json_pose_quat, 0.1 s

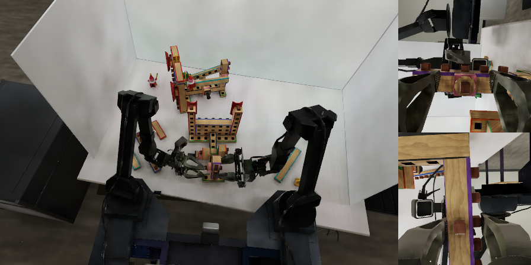R 144 -21 129, -7 96 -26, -100 -6 5, 43. L 130 37 130, -26 -97 -1, -5 3 -100, 61. Camera -197 31 996, 50 3 -87, 7 -100 1
{"right": {"position": [0.144, -0.021, 0.129], "rotation": [0.404, -0.568, 0.555, 0.455], "gripper": 0.043}, "left": {"position": [0.130, 0.037, 0.130], "rotation": [0.110, -0.074, -0.708, 0.693], "gripper": 0.061}}

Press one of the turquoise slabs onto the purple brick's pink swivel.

{"right": {"position": [0.140, -0.023, 0.126], "rotation": [0.397, -0.562, 0.565, 0.455], "gripper": 0.000}, "left": {"position": [0.130, 0.052, 0.134], "rotation": [0.137, -0.072, -0.712, 0.685]}}
